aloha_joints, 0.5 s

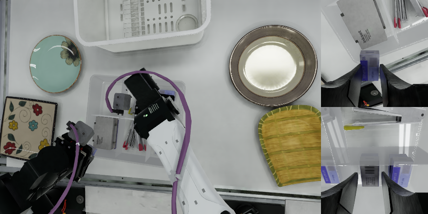R joints 35 110 77 -44 -15 -46, 298 -65 36, 2 35 -94, 99 -11 -2, 38. L joints -48 71 59 -57 -7 -17, 175 133 125, 32 -18 -93, -49 -87 0, 27. Camera 298 -197 707, 2 20 -98, 1 -98 -20
[-0.840, 1.242, 1.022, -0.993, -0.123, -0.299, 0.29, 0.612, 1.914, 1.347, -0.774, -0.269, -0.801, 0.41]

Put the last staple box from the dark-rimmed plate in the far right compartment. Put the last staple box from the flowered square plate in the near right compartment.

[-0.885, 1.352, 1.104, -0.951, -0.069, -0.158, 0.17, 0.454, 1.654, 1.378, -1.010, -0.339, -0.836, 0.60]
